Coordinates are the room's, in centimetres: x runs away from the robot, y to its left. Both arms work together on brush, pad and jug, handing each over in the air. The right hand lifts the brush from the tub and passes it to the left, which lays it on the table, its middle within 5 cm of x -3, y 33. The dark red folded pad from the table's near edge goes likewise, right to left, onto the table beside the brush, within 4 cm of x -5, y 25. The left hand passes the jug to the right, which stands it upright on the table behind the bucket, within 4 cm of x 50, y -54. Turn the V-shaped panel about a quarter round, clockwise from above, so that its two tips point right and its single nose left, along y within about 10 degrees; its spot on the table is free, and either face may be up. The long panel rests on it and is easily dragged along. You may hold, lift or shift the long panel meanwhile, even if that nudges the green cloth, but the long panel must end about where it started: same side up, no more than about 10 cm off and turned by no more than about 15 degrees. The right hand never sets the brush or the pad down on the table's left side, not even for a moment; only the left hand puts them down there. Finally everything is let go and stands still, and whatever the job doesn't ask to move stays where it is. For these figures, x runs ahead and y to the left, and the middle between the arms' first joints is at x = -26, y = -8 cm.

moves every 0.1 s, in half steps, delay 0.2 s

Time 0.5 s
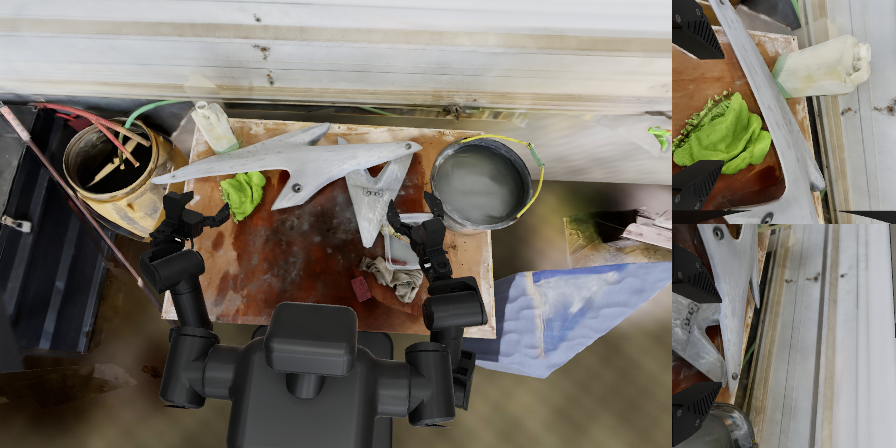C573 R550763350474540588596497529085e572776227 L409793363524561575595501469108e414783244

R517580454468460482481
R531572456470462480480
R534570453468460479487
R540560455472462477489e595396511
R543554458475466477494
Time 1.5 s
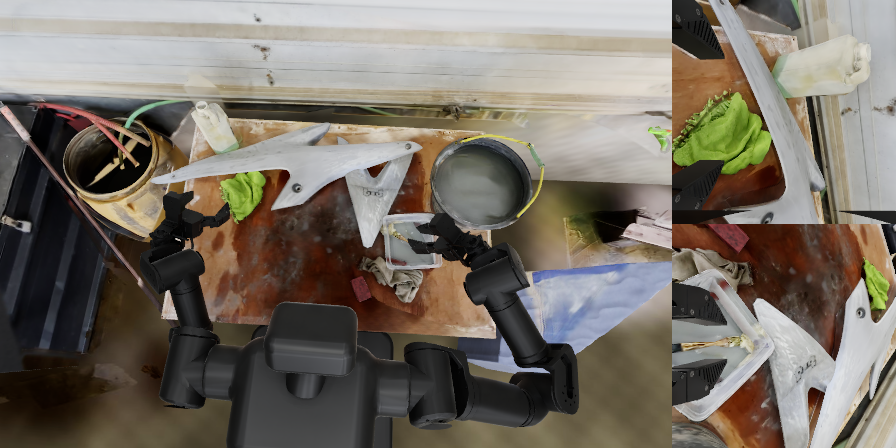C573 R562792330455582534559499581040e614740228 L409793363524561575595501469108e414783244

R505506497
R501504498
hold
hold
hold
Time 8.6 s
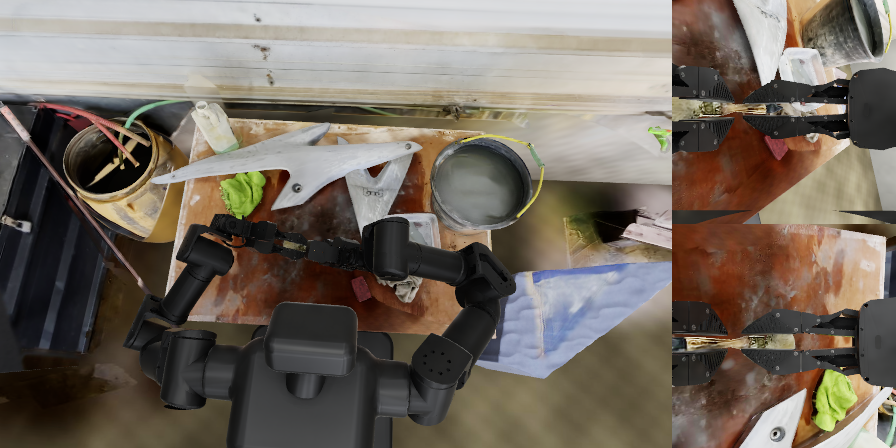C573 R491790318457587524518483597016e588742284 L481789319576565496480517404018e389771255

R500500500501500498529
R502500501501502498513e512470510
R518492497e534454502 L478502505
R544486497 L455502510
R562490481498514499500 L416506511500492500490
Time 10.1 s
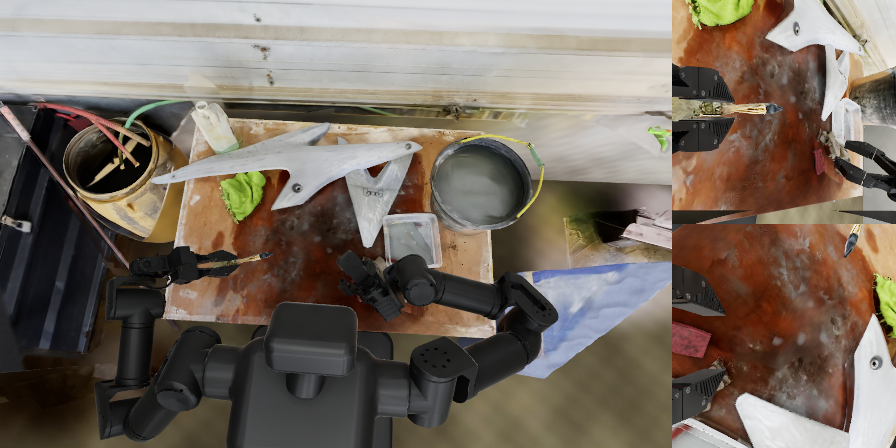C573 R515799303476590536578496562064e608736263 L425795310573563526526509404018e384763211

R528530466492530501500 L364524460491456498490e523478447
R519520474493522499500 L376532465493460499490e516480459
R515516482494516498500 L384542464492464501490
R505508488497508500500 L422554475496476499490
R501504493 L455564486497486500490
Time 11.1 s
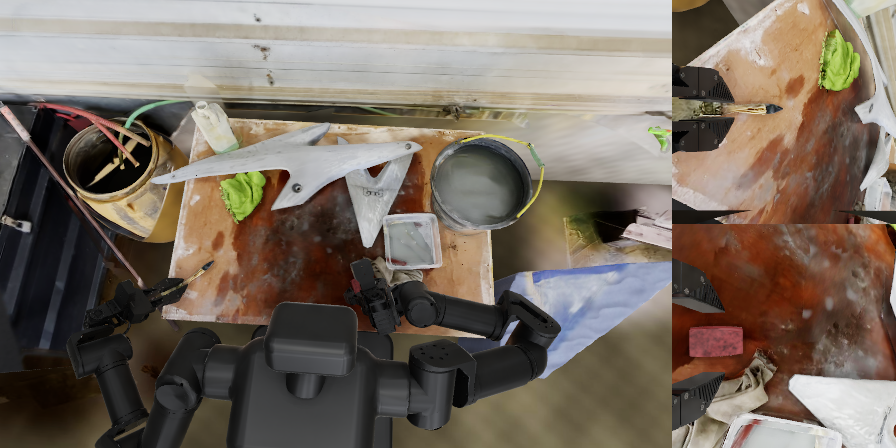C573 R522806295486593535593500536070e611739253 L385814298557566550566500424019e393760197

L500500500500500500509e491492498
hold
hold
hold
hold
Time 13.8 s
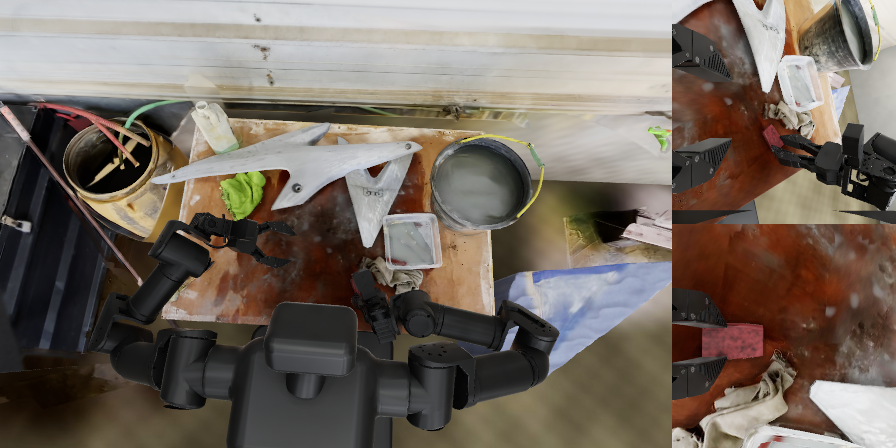C573 R524817291486593535593499538033e612740249 L473778318576564497481517403068e375759255

hold
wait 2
R499482507
R500464516
R491436539504490498500
R479420553505480497500
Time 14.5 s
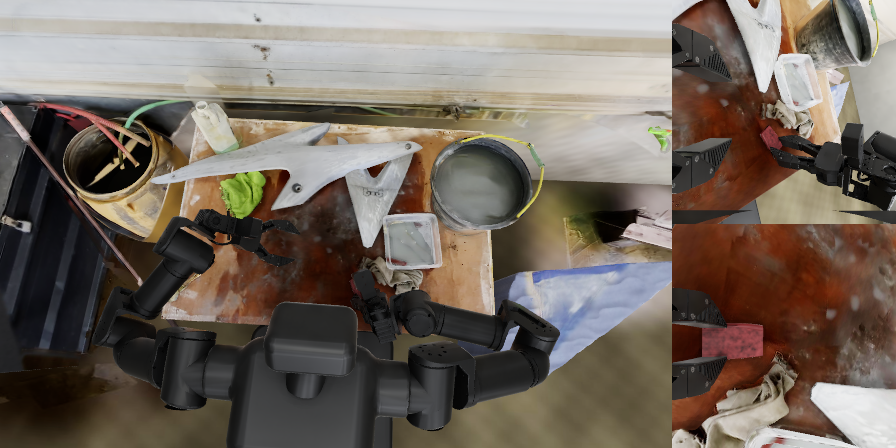C573 R524815290485593534592501538033e612740250 L474777318576565496480518404068e376759258

R454428565510464498500
R440448567514454496500
R431460562512450495500
R429464558511448496500
R430466556511448496500
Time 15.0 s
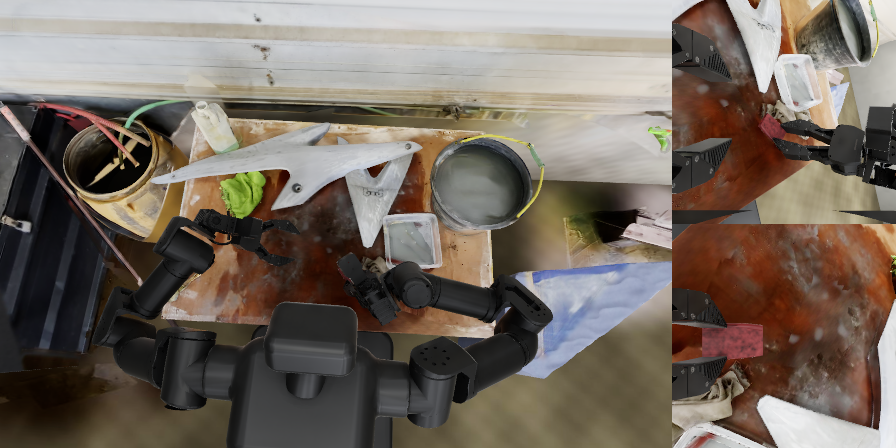C573 R515802301480592533578496562033e606739265 L475777318576565496480518404068e376759258

R433466553511450493500
R435468550511454493500
R439472548509456495500
R451476540508464496500
R458476535507472498500e467466540
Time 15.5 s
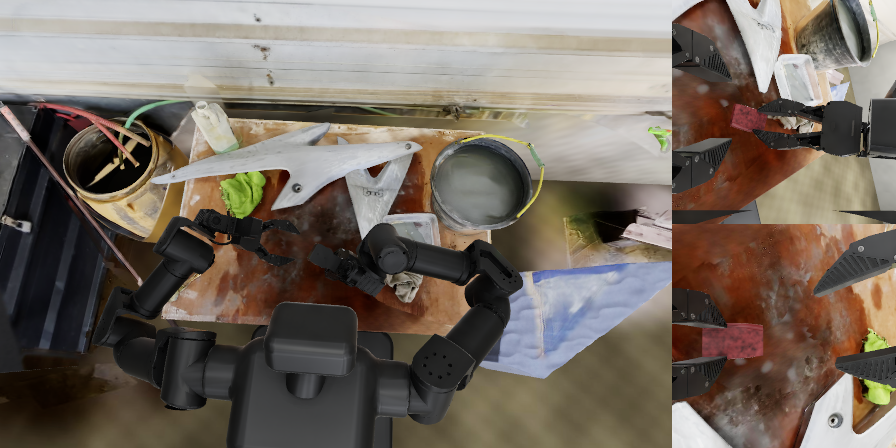C573 R498795312470591527543487589033e591737284 L474777319576565496480518404068e376759258

R470482524506480499500e482458532
R482484522507486498500
R491492508503492497500
R496496502
hold
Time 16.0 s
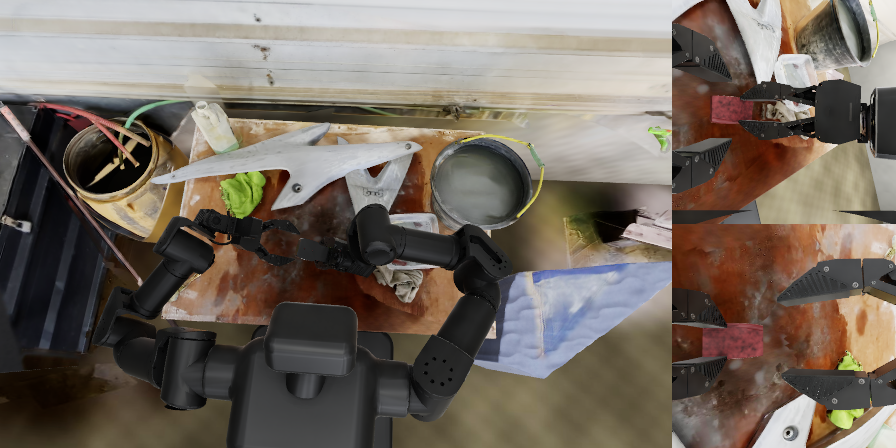C573 R490791318466591525524483595033e584732292 L474777319576565496480518404068e376759258

hold
hold
L510516500
L519532503
L528544500
L531550500
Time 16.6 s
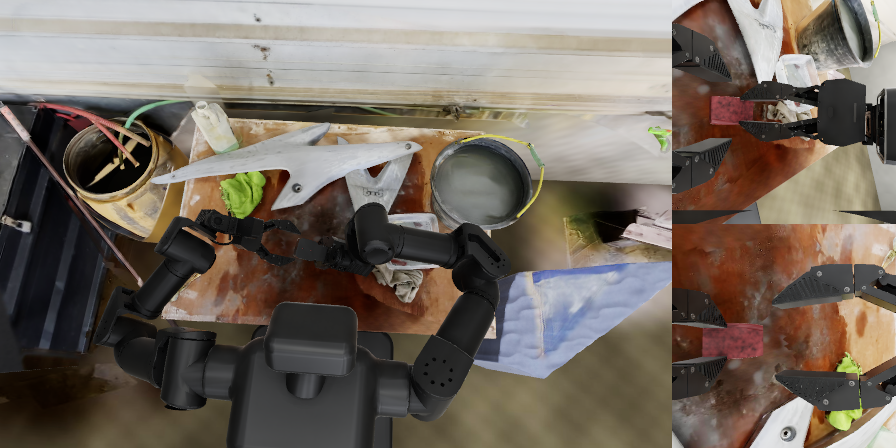C573 R490791318467591525524483596033e583732293 L476779319576565496480518404068e377760258

L525540498
L518530500
L510514500500500500460
L504504498500500500460
L500498500501500498468
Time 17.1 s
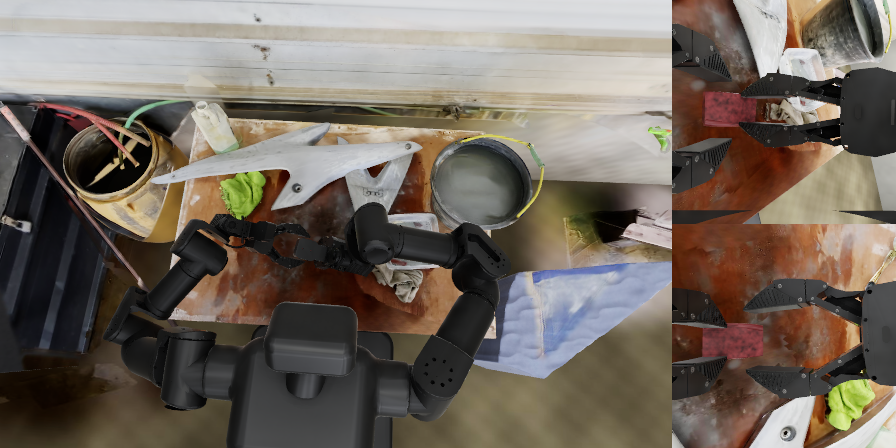C573 R490791318467591525523483596033e583732293 L481789319576565496480517404064e380763258

L500498500501500498486
L501498498500502500495
L501498498500502500494
L501498498500500500494
L501500496500500500505
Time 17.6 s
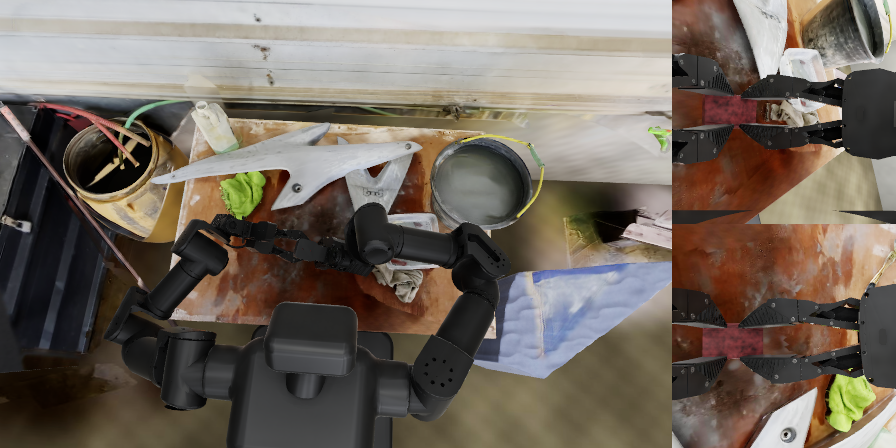C573 R490791317467591524523483596033e583732293 L481789320576565496480518404034e380763258

L501500496
hold
hold
hold
R499500502502500501532
R499500502502500501532
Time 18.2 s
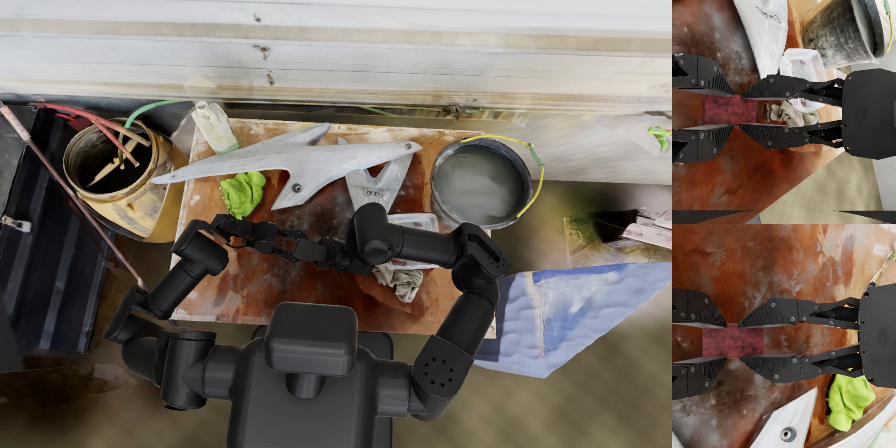C573 R490791318467591524523483596033e583731293 L481789320576565496480518404034e380763258

R500500497500500500525e512472505
R501502493497498500510e512462507
R511484493 L479500506
R515464492 L458500510
R518436507502506504500 L420504512498492499500
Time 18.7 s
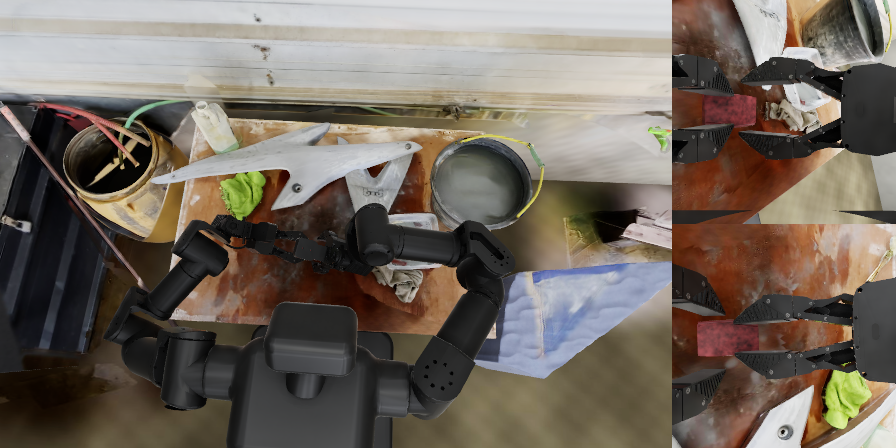C573 R490790318466591525524483596064e585727293 L481789319576565496480518404033e379763257

R521414528504510508500e538430492 L395508504497486500500
R522416568507522519512e552446475 L378520485494470501500
R523428597510530526512 L377524463493458499500
R526438607507532529518 L377530442490454500500
R524440606507532532513 L379528439490450500500e537490318
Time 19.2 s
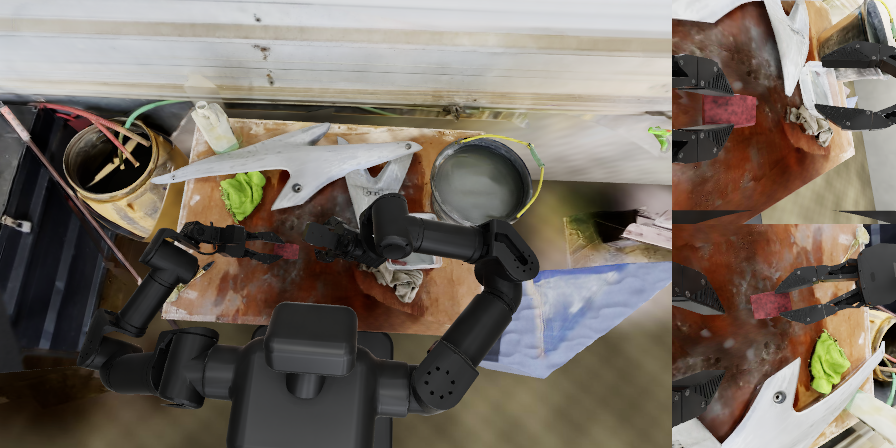C573 R493773327460586532535482592069e592716291 L459791318577563505494516401033e372756241

R524442606507532532517 L379530439488448498500e563492324
R524444603506532531512 L380528437488450498500
R521448598504530529515 L378528438490450500500
R518452591504528527510 L378528438490448500500
R515462572503524521511e496524499 L388538444490452500500
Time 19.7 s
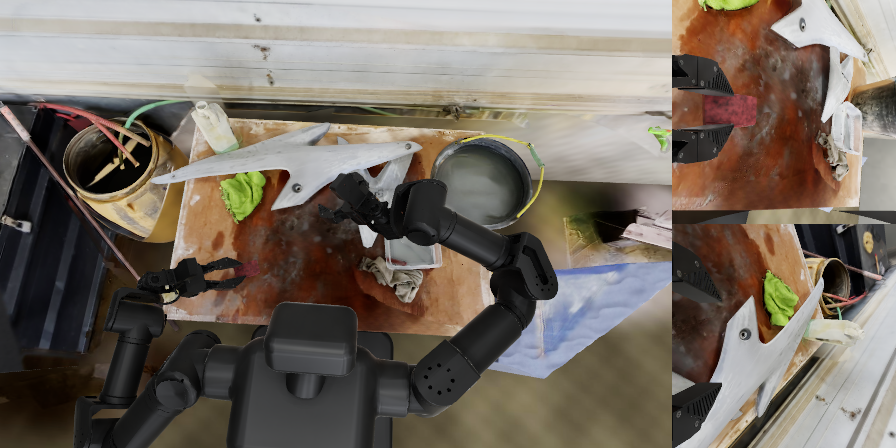C573 R498756354450570551564490577092e600718284 L430797303571563531536506407033e381751201

R513470560503518518507e493524502 L399548450492458501500
R504480539501512514507 L432558467496472499500
R504488527500508510500 L460566480496484499500
R498496509499502504500 L485556493498492499500
R497502500 L494540498
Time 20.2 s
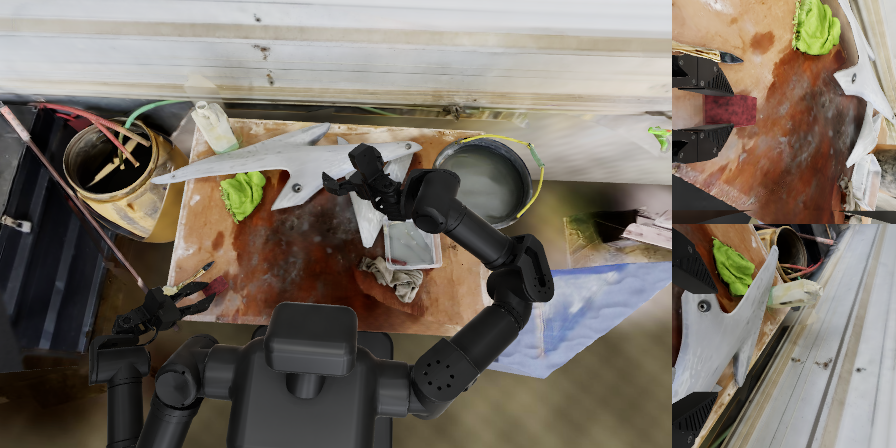C573 R502747371449559563577498564105e600721284 L408808292558565549564501423033e395746183

R495504496 L497520500500498500527e483492504
R495504496 L497508500500500500527e477484502
R497504495 L500502497499502502521
R497504495 L498504499499498502508
R497504495
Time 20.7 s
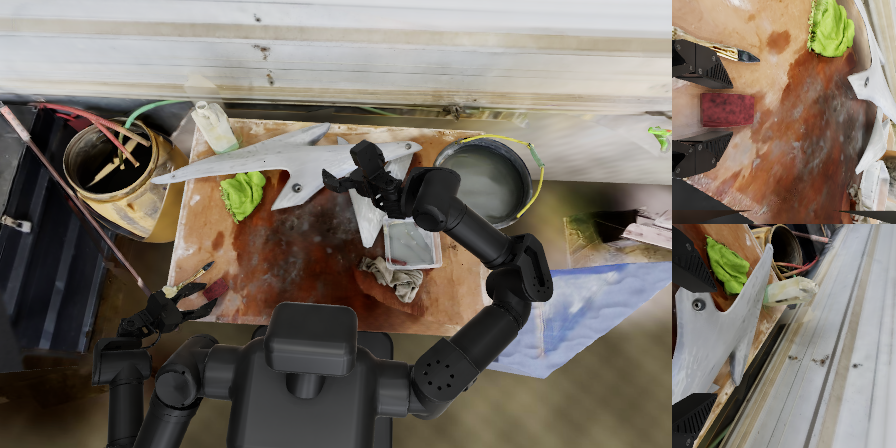C573 R502746372449558563578499563107e599721284 L406815291557565550565501424055e394746184

R497504495
R497504495
R497504495
R497502497
R497502497
hold
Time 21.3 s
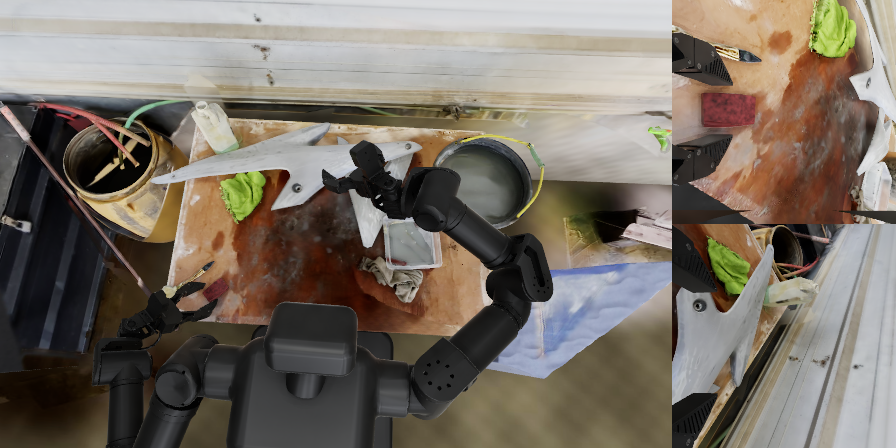C573 R502747372449559563577499563107e599721284 L406815291556566550566501425059e394746184

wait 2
L500478503
L499458504
L502424517501498498500
L501402527503494500500
L505406566507480501506
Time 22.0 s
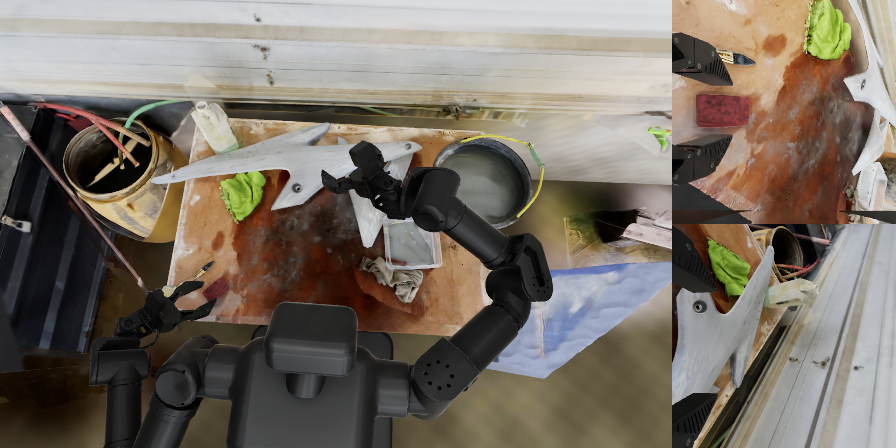C573 R502747372449559563577500564107e599722284 L406809292556566550567500426059e394745184

L508424597512466502506e497522516
L516450622514458501510e502552533
L518474629514456501507
L526482635515454497511
L527484634517454496508
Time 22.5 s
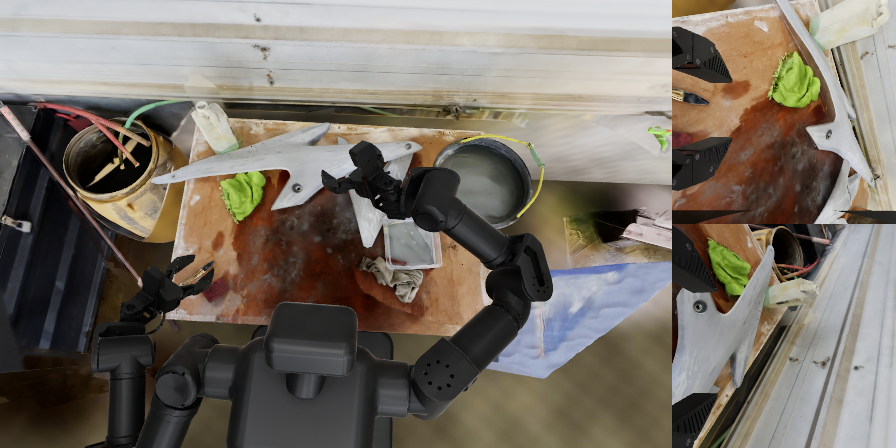C573 R502747372449559563577500564107e599722284 L406794313538563568585505448067e395750187

L528484635518454497511
L527486637517452498508
L531484638517454496511
L531484638515454494507e578572635
L530488636514452496510e582552636
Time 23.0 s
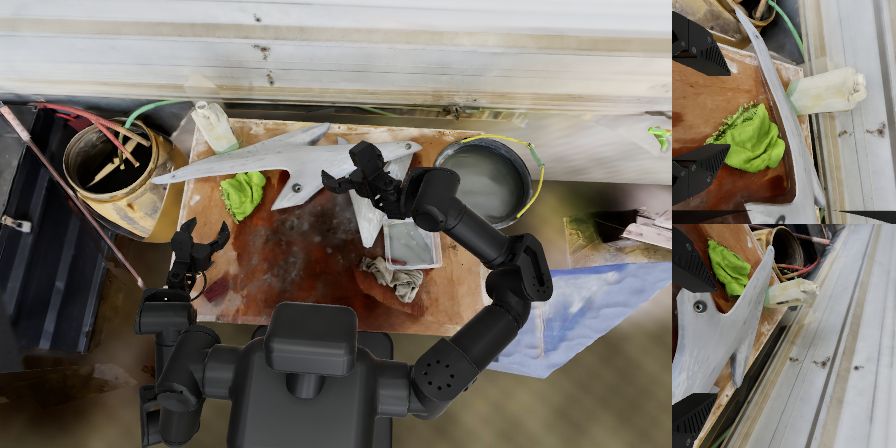C573 R502747372449559563577500564107e599722284 L408792346501553585599510493081e406774210

L530490636515454497508
L531492638515454497511
L529494638515452497508
L529492631514456496510e536484639
L521496622511460499507
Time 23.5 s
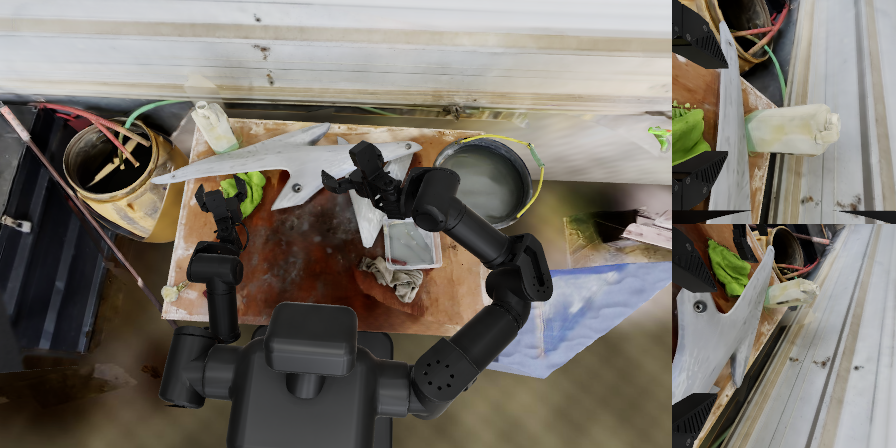C573 R502747372449559563577500564107e599722284 L411790379462542582592507539095e428784243

L514496602510466500507
L516498584508472499505
L510500560506480499500
L509498546503486500500
L504498524500494500500
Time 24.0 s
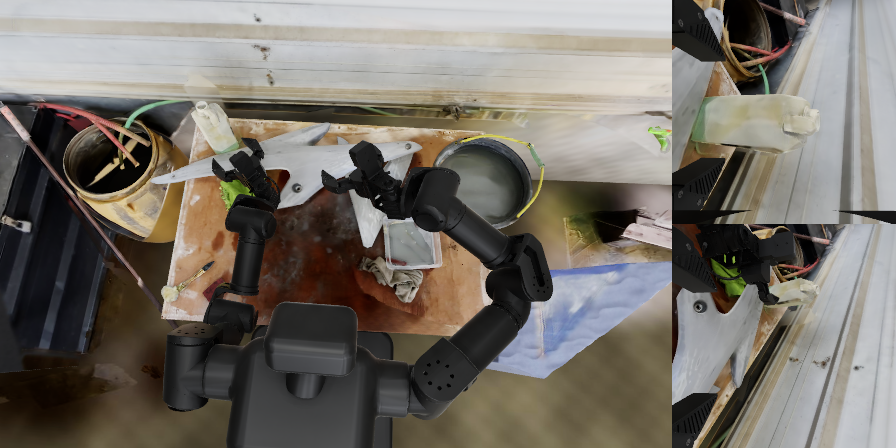C573 R502747372449559563577500564107e599722284 L415789404437535569574501567105e435778272

L503496513
hold
hold
hold
hold
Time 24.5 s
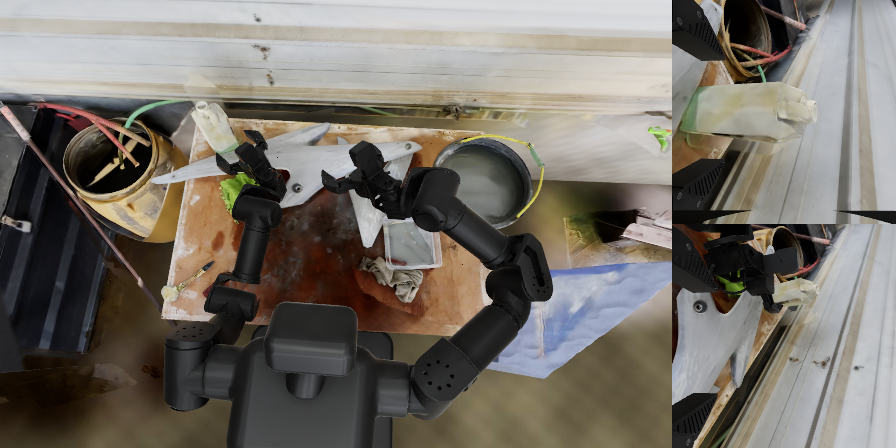C573 R502747372449559563577500564107e599722284 L416789408434535567571500570106e435774279

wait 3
L487508510500508500500
L475514518500516500500
L451522534500516500500
L444526549500516500500e428482524
L443524554502508501500e441470540
L451516553
L478516539
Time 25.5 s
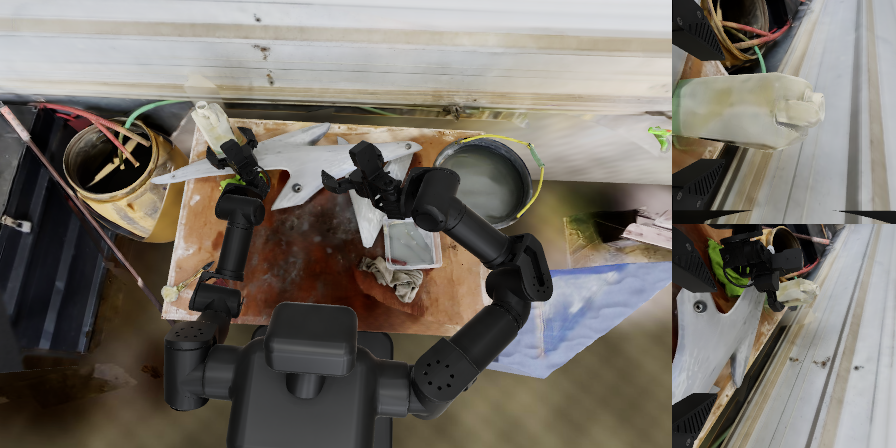C573 R502747372449559563577500564107e599722284 L407794417444535575580499560106e426772281

L480510527
L491506514500500500460
L499500504500500500460e491492508
L502498501500500500460e490496502
L499496502499500502468
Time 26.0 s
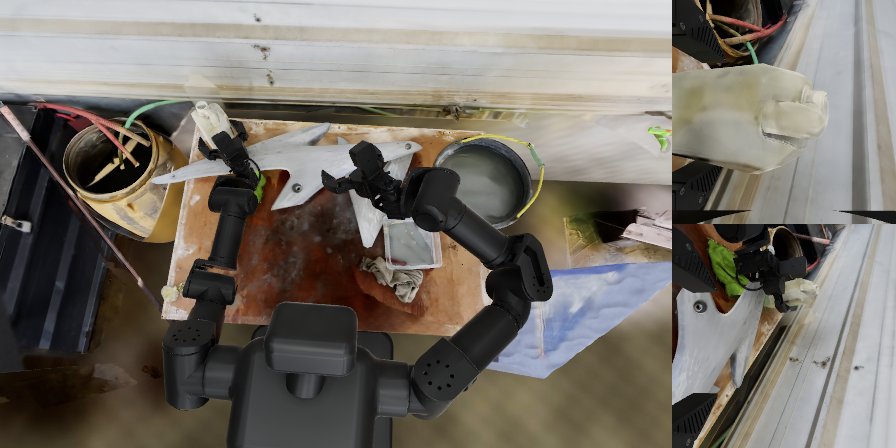C573 R502747372449559563577500564107e599722284 L401796424444534575580500560102e423767288

L502496501500500500470
L500498500500500500470
L500498500502500501470
hold
hold
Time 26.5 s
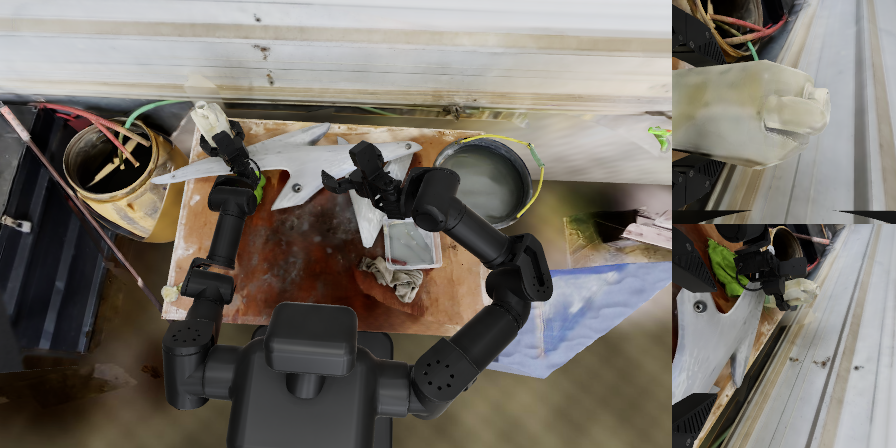C573 R502747372449559563577500564107e599722284 L401797424444535575580500560086e422767289

hold
hold
L500476500
L500458503
L498418506
L496394507
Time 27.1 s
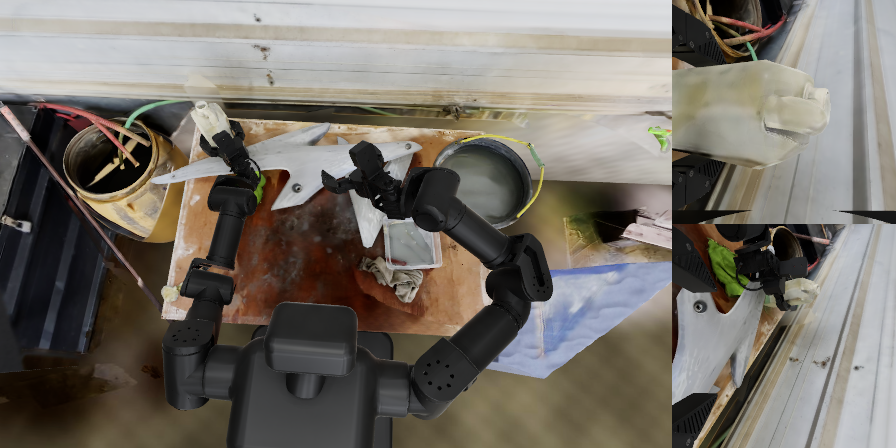C573 R502747372449559563577500564107e599722284 L401795424444535575580501560086e421766289

L505366507504504498490
L516364503504508498490e467478514
L558406483503528500490e455500486
L599448468503546503490
L625494453500554500490
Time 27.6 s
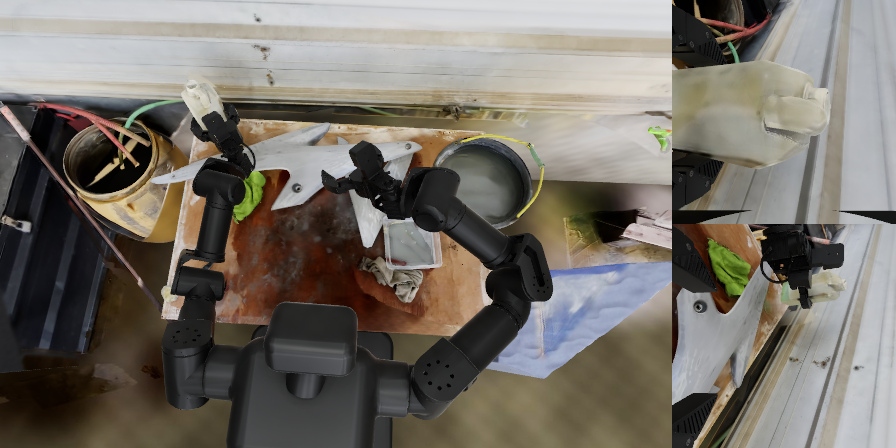C573 R502747372449559563577500564107e599722284 L404770424449535578584500555086e415764289

L625504450500554500490
L620504449502554501490
L622506450502554501490
L622508450500554503490e475506471
L622508450499554502490e483504480
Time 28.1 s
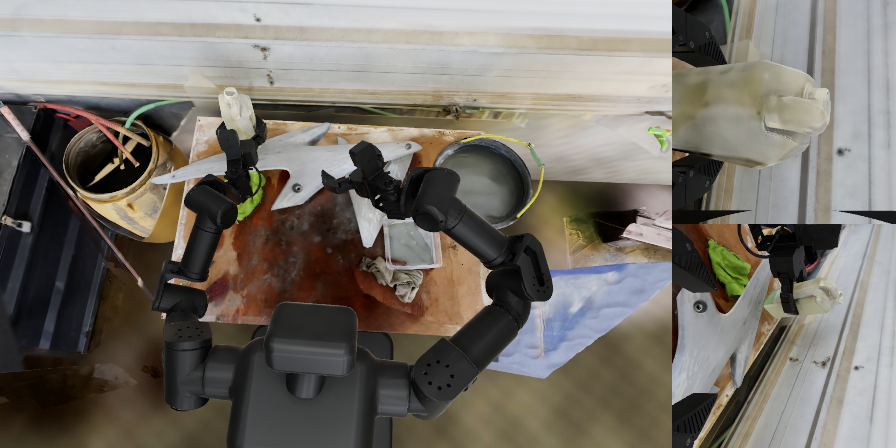C573 R502747372449559563577500564107e599722284 L434767414490534593599500511086e403768279

L619506450500552500490
L615504452500552500490
L620506452500552500490
L619502453503552500490
L611502457502550501490
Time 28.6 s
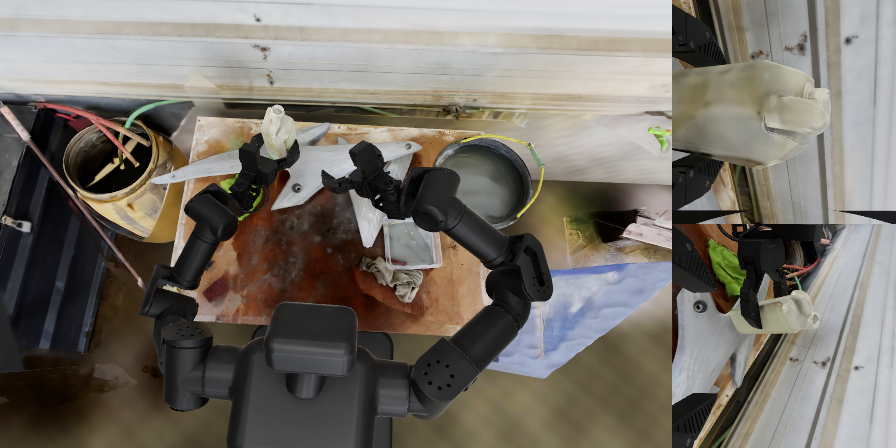C573 R502747372449559563577500564107e599722284 L466770401535535587593500462086e397767276

L600506461499546502490
L582500470500536500490e519494524
L569500476503530500490e523500519
L554500482501522498490
L537498489500516500490
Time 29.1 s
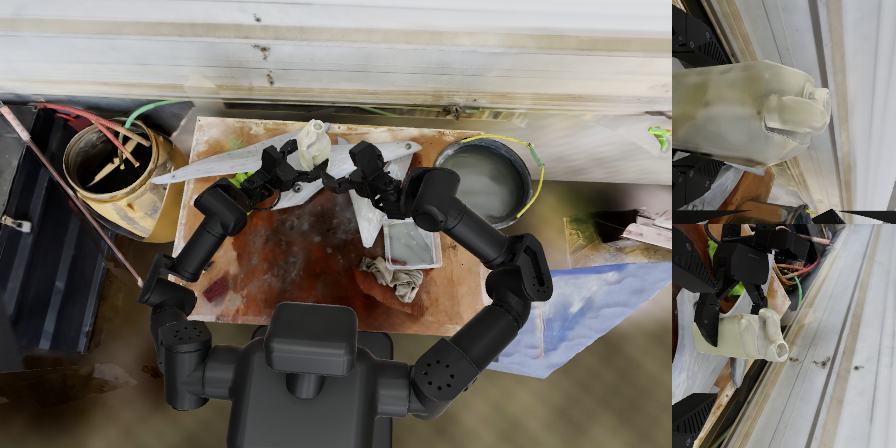C573 R502747372449559563577500564107e599722284 L491771390567535566570500429086e397763281

L519496495500508500490
L508494499
L503496500
L502496501
L502496501
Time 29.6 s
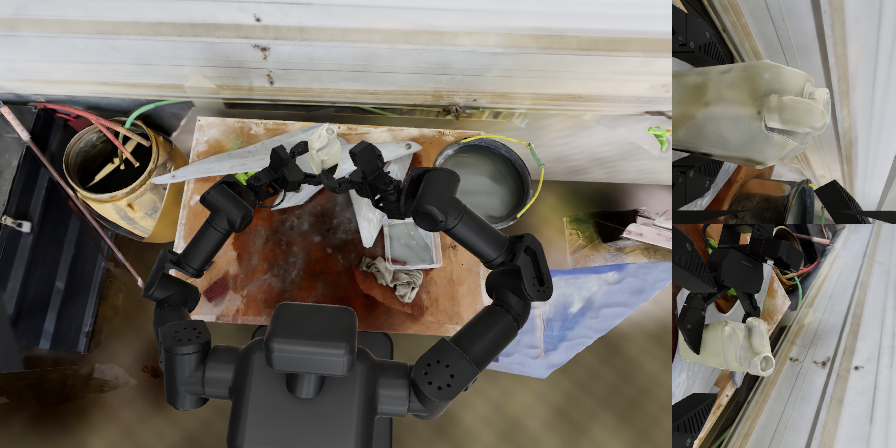C573 R502747372449559563577500564107e599722284 L498772388573535559563500422086e399763284

L503496500
L503496500
L503496500
L503496500
L503496500
L503496500
L503496500
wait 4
R492504516500508500500
R483506530500514500500
R463510545500514503500
R457510561500512503500
R459510559499506502500
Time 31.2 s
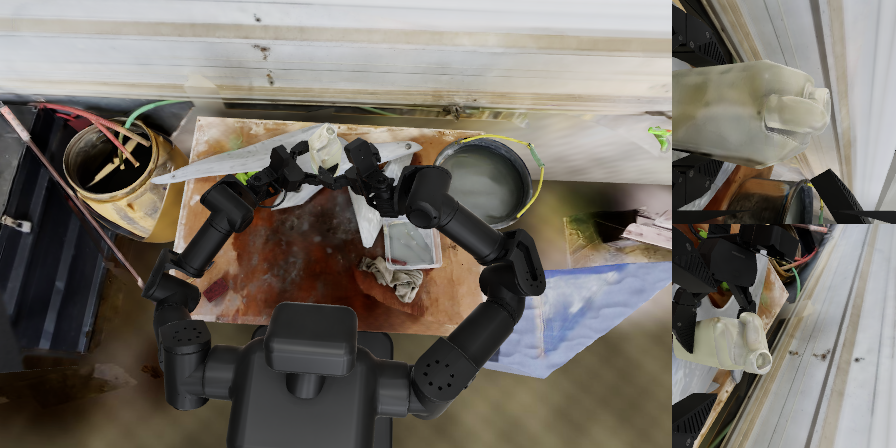C573 R500748376453559566581499558107e595723287 L498771388573535559563500422086e400763284

R465506554
R474502541
R481502529
R490500515501502498460
R496498507503502500460
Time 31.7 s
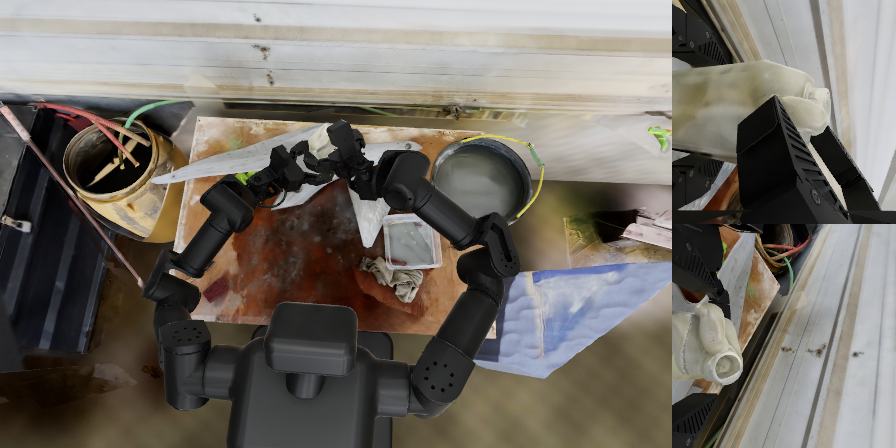C573 R491751388455559567583501555107e584724295 L498771388573535559563500422086e400763284

R499496502502500501460
R500498500500500500465
R500498500500500500469
R500498500500500500469
R500498500500500500469
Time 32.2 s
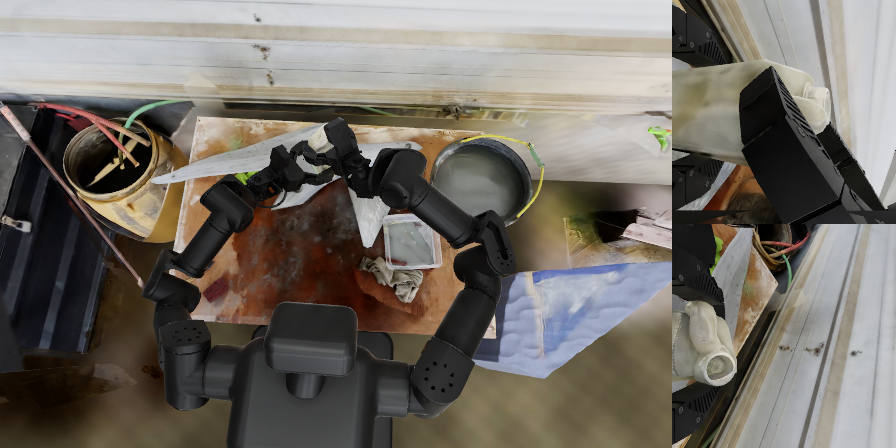C573 R490751390456559568584500554086e583724296 L498771388573535559563500422086e400763284

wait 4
L499500502500500500523
L499500502500500500523
L499500502500500500520
L498504499500500500511
R517496514 L488504490
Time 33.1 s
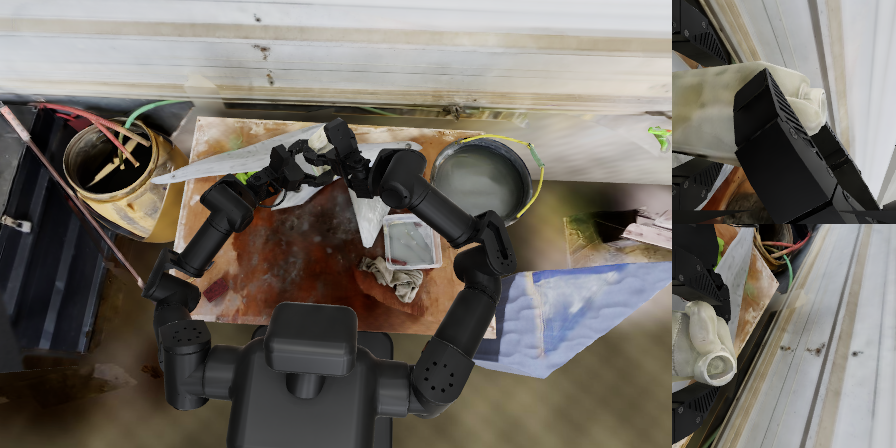C573 R490751389456559568584500554086e583723296 L498771388573534559563500422101e399763284

R532494527 L475506480
R569494549500504500490 L468508473
R587492561500508500490 L467508470
R610492571501520498490 L485516462493496502488
R616494567500526500490 L504522454489494504488
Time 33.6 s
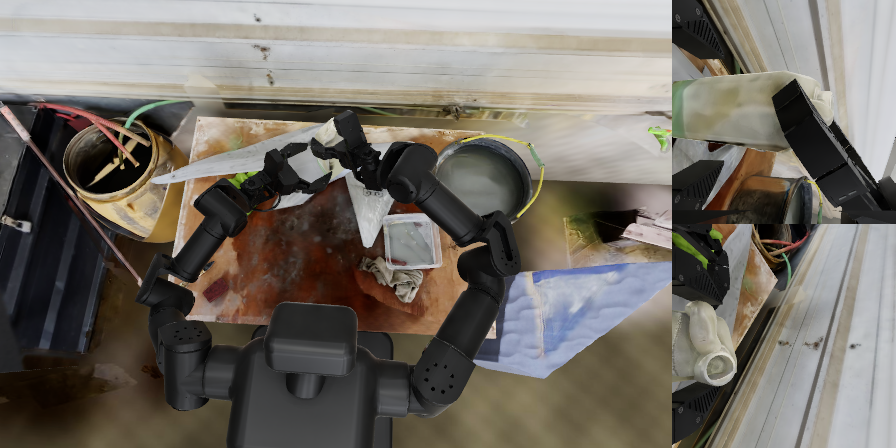C573 R495750394455559567583501555086e584722296 L495771385573534559563501422108e396763281

R623494565500530500490 L540528452488496505474
R625490565502534501490e504508495 L560530462486494504479
R624490564502536501490e497510500 L574530460485494503471e564534501
R618498561500534503490 L573528462486494504480e570534501
R616502557500532500490 L572528463486494504472
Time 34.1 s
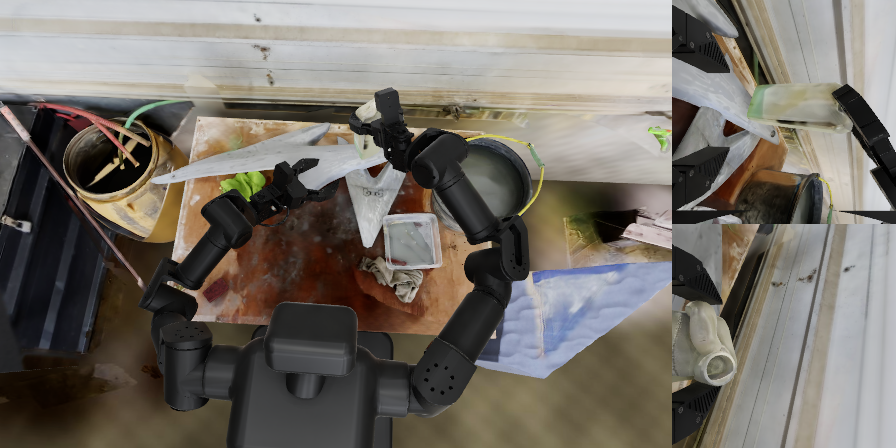C573 R527749412474559577595500533086e587720294 L500776375568542560568496426082e399767278

R622496557500532500490 L571532465486494504480
R624492548502530501490 L572532463486496504471
R625494541502528501490 L570534462483494504480
R630500528502524501490 L570534462483494504471
R634502517502522501490e509500495 L570534462483494504480
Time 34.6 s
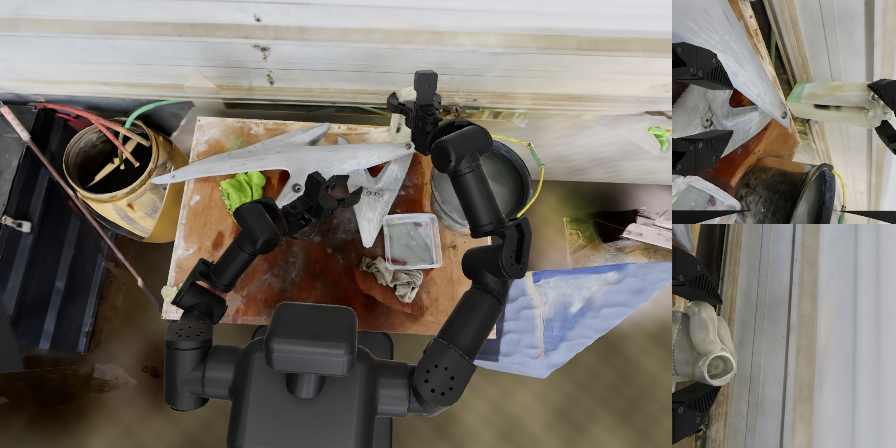C573 R557750425495559581600500506086e586718295 L518782368563551559572490432044e417773278

R638506505500520500490e516504490 L565536465485494506475
R636512496499518502490 L565532465486496504483e551498501
R636516493500516500490 L549528473489496504482e528494507
R639514493500516500490 L532522483493498505490
R617532493500514500490 L517512488
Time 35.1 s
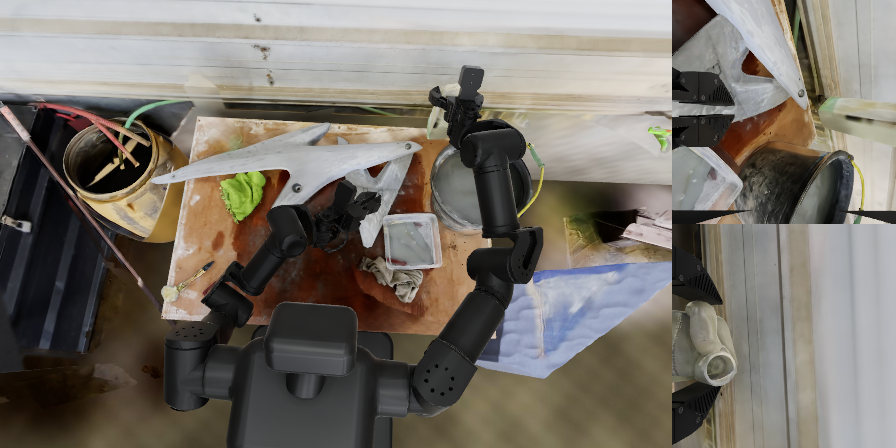C573 R589751428508559580599500490086e589717294 L534789360558560556577484438007e433775278

R599548494501512498490 L508506494
R562570494500508500490 L500506497e475490518
R541582495 L500506497e470488524
R517578496 L492508504
R503574497 L498506499
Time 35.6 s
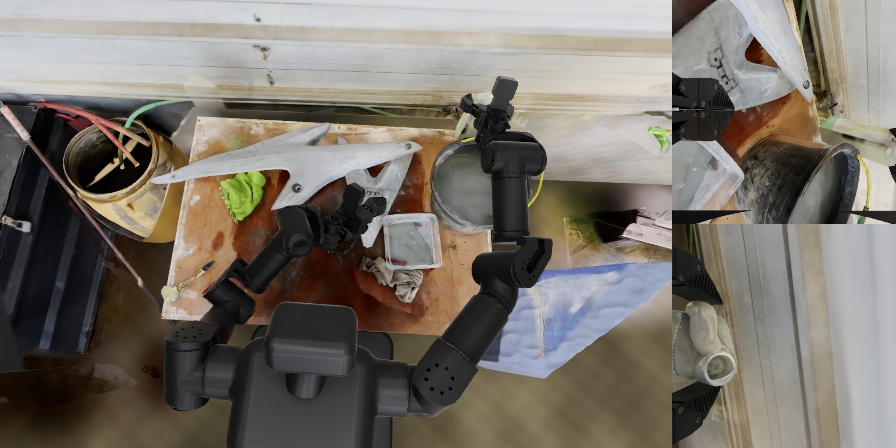C573 R612761427516558580598501480086e591719292 L538790358557561555577483438000e434773280

R498556499 L498506499
R500544497 L498506499e475488518
R501522498498500499522 L498506499e471484523
R501510498498500499522 L493508502
R500502500500500500520 L497508497
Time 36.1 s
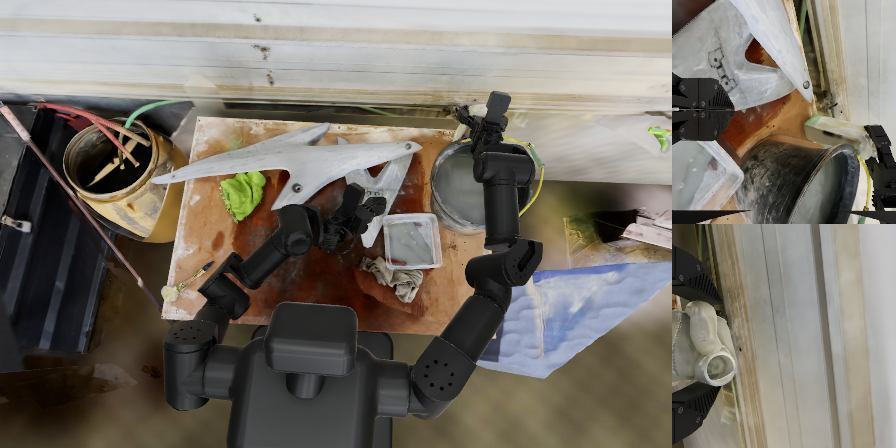C573 R614775427516559579598500480086e589724292 L538790358557561555577483439000e431772283

R500502500500500500511 L497508497
L498506499
L498506499
L498506499
L498506499
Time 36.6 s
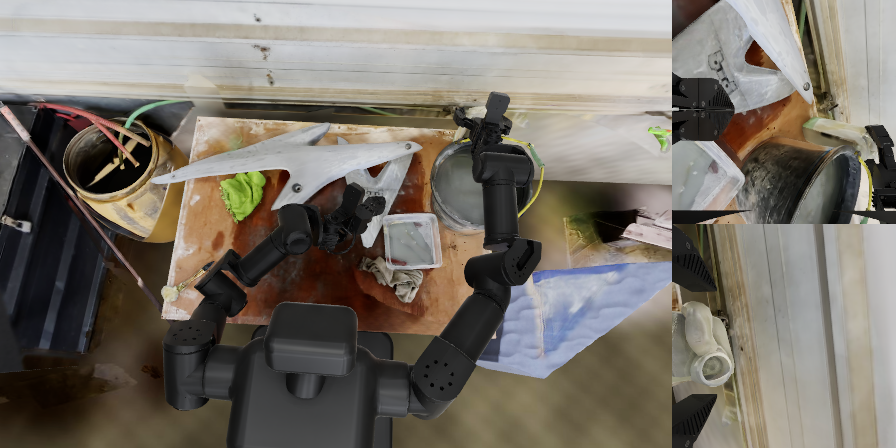C573 R614775427516559579598500480108e589724292 L537790358557562555577484438000e429771284

L498506499
L497504500
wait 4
R499482494
R500462490
R501424480
R498396475501498498500
R460400467499484486500
